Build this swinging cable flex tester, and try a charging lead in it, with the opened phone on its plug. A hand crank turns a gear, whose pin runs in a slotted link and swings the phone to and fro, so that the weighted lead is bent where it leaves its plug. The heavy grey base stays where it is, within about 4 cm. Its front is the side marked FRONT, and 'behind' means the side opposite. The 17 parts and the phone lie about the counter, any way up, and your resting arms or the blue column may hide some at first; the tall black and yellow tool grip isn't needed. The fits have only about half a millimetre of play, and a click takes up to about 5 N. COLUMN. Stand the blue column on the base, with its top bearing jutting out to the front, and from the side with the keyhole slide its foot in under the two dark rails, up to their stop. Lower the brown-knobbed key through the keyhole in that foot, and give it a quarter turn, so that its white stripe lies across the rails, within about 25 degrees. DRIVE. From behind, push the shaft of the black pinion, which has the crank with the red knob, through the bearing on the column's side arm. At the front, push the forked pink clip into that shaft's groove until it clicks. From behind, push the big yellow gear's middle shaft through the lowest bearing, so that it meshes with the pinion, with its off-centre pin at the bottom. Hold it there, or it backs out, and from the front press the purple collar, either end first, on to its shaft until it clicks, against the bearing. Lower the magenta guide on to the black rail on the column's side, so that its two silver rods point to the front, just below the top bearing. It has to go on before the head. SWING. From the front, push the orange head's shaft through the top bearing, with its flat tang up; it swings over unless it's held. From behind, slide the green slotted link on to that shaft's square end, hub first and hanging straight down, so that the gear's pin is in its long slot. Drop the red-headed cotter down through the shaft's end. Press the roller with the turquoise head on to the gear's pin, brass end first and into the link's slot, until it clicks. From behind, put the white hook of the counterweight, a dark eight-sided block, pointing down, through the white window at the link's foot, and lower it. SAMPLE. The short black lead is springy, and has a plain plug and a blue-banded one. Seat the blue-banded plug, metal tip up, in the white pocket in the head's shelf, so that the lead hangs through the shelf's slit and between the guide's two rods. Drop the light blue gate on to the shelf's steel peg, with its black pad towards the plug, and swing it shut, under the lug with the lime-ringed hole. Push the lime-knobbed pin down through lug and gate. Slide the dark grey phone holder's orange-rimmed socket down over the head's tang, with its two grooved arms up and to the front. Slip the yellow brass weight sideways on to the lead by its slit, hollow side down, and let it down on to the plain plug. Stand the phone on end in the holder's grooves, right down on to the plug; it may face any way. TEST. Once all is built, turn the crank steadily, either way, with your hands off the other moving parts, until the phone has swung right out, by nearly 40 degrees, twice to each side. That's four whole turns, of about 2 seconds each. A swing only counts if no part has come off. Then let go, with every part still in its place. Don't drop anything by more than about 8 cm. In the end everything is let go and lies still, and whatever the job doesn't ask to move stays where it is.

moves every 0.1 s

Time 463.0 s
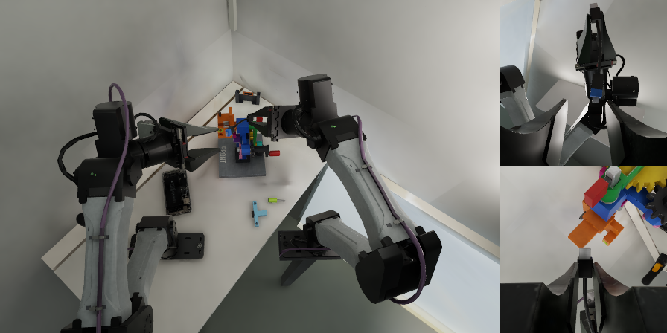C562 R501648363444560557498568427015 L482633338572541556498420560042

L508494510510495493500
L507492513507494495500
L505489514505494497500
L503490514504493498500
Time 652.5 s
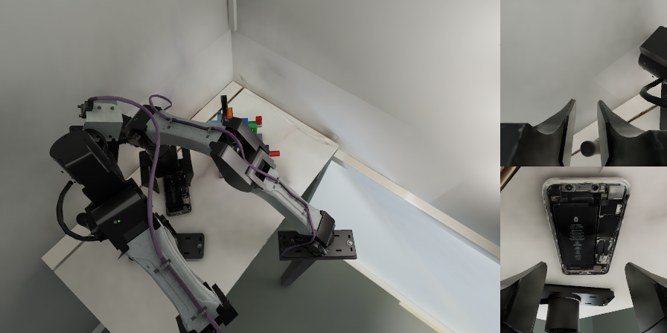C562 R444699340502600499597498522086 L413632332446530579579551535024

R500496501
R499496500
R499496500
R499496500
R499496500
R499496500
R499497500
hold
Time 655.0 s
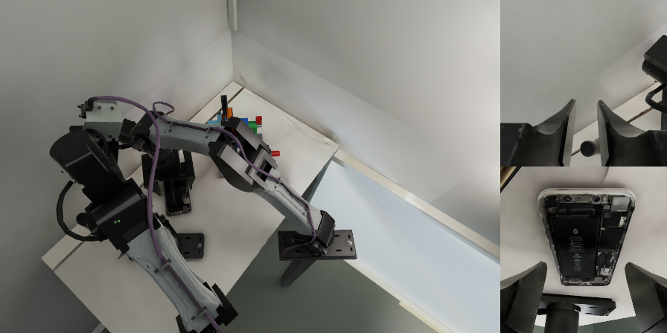C562 R444704340500600500598500522086 L413632332446530579579551535024

R499507501
R499506501
R499506501
R499506501
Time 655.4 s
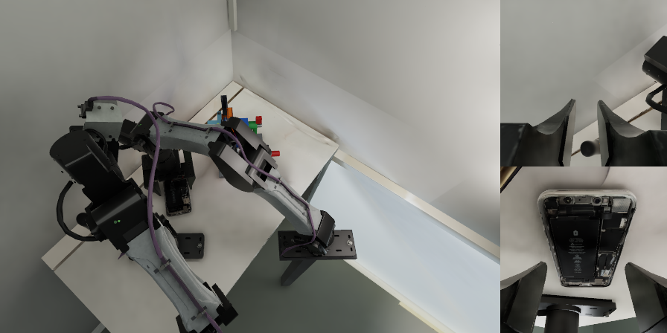C562 R444704340500600500598500522086 L413632332446530579579551535024

R500505501
R500504501
R500503501
hold
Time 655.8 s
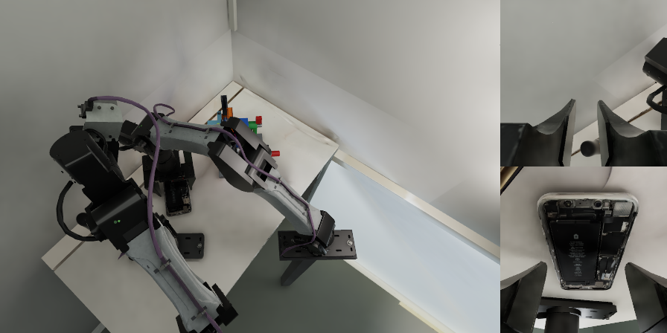C562 R444705340500600500598500522086 L413632332446530579579551535024

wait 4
R501502500
R501503500
R501505500
R501506500
R501507500
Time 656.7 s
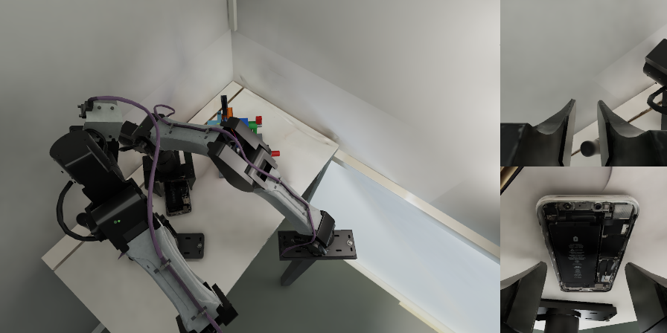C562 R444706340500600501598500522086 L413632332446530579579551535024

R500507500
R500507500
R500507501
R501507500
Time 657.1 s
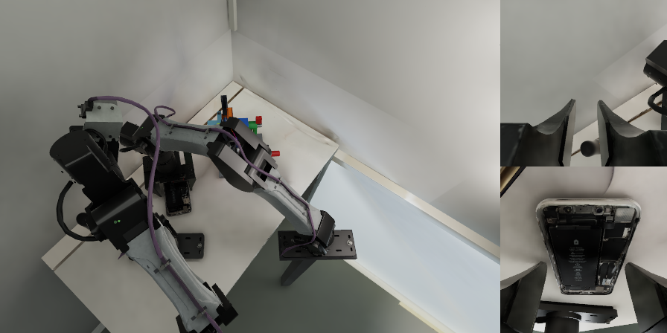C562 R443707340499600501598501522086 L413632332446530579579551535024

R501506500
R501505500
R501504500
R501504500
R501504500
R501504500
R501504500
R501504500
R501504500
R501504500
R501504500
R501503500
R501503500
R501504500
R502505500
R502505500
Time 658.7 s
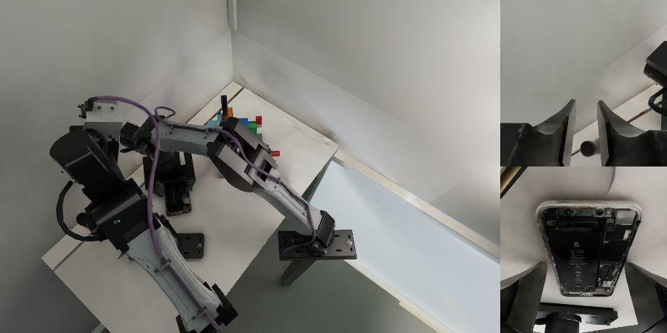C562 R443708340499600501598501522086 L413632332446530579579551535024

R502506500
R502505500
R501505500
R502505500
R502505500
R501505500499500500475
R502505500499500500475
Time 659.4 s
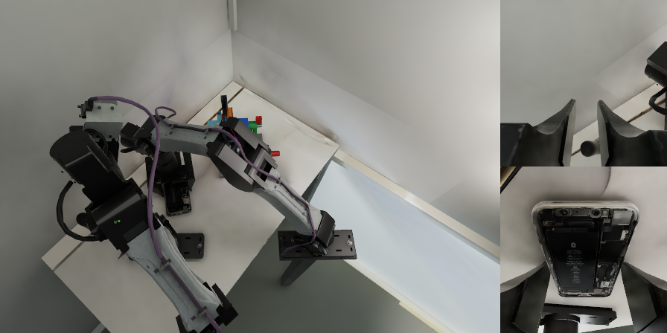C562 R444708340500600501598500522076 L413632332446530579579551535024

R500505500499500500485
R500505499499499500487
R500505499499499500487
R500504499499499500487
R500500499500500500490
R500495499
R500488499
R499482499
R499472500
R499463500
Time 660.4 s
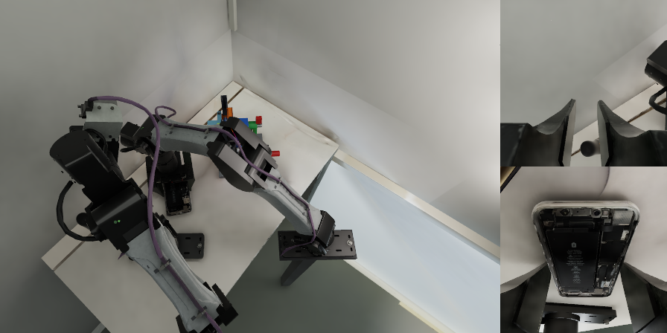C562 R444706341500600501598500522075 L413632332446530579579551535024

R499464500
R501472498
R504479497
R503481497
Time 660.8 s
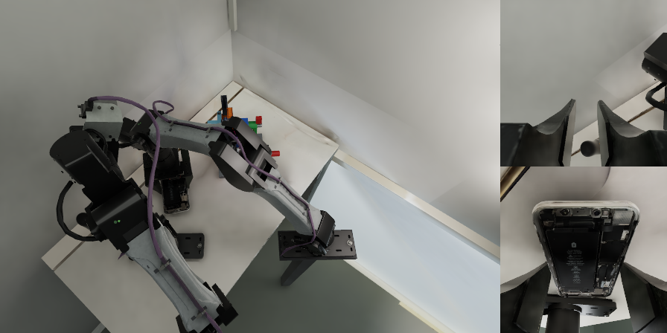C562 R443703341500600501598500522075 L413632332446530579579551535024

R502481498
R501481498
R500483499
R500486499
